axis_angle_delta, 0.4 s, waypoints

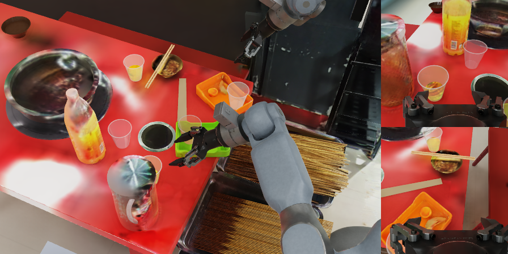R 614 -345 148, 56 5 -83, 9 -100 0, 102. L 678 66 104, 76 13 -64, 17 -99 0, 77. Camera 390 751 1154, 20 -59 -78, -94 -34 1

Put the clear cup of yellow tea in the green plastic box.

right position: 0.0 0.0 0.0; rotation: 0.18 0.98 -0.10 0.1; gripper: 10.3
left position: 1.2 3.2 -1.5; rotation: 0.01 0.03 1.00 10.3; gripper: 7.8
